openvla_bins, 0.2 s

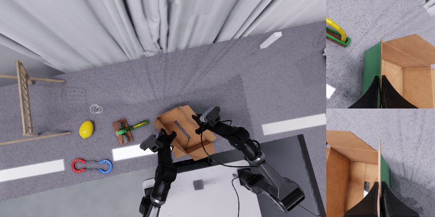R 154 40 731, -63 -31 71, 71 -59 38, 3. L -3 110 728, -5 -57 82, 68 -62 -39, 3. Camera 867, 0 -8 -100

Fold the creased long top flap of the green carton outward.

128 128 128 128 128 128 0 132 134 128 128 128 128 0
